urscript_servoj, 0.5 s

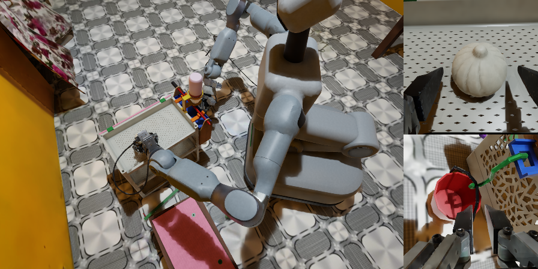R joints 14 39 -103 96 4 16 -3, 351 -84 179, 10 70 -71, 75 41 52, 15. L joints 6 -18 44 -95 -66 17 20, 590 230 406, 60 -57 -56, -69 -72 0, 79. Camera 208 707 1366, 9 -49 -87, -98 -18 0
servoj([0.2389, 0.6830, -1.8037, 1.6746, 0.0638, 0.2752, -0.0518]) # right
rq_move(218) # right
servoj([0.1096, -0.3181, 0.7604, -1.6511, -1.1588, 0.2912, 0.3528]) # left
rq_move(56) # left

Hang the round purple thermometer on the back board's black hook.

rq_move(216) # right
servoj([0.0308, -0.1519, 0.6907, -1.7764, -1.2213, 0.4030, 0.4308]) # left
